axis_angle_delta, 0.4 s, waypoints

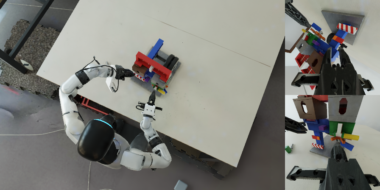R 339 -93 111, 98 18 2, 18 -98 -1, 0. L 383 48 131, 45 -71 -55, 40 71 -59, 22. Camera 27 -169 1398, 21 9 -97, 41 -91 0

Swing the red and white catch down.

right position: -1.2 0.1 0.8; rotation: -0.24 0.00 -0.97 4.3; gripper: 2.1
left position: 0.0 0.0 0.0; rotation: 0.30 0.91 0.29 0.6; gripper: 2.3
